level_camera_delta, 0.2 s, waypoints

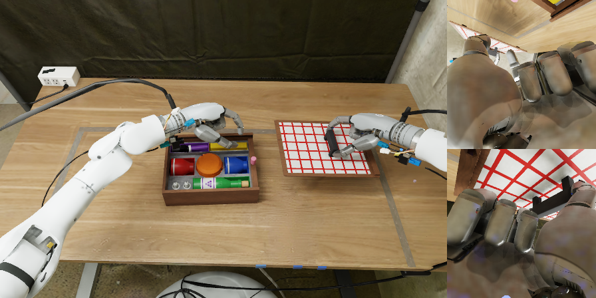R 315 725 554, -45 89 0, 2 0 -100, 66, tips -72 -126 229, -71 -209 229, -31 -147 129, -10 -149 125, 9 -156 118. L 36 691 545, 65 73 -21, 37 -7 93, 31, tips -52 144 218, -50 184 219, -20 149 122, 1 151 118, 20 157 110. Camera 889, 0 80 59, 100 0 0

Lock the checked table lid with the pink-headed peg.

R514512505500500494456t500500500i500500500m500500500l500500500 L515519506502503508503t500500500i500500500m500500500
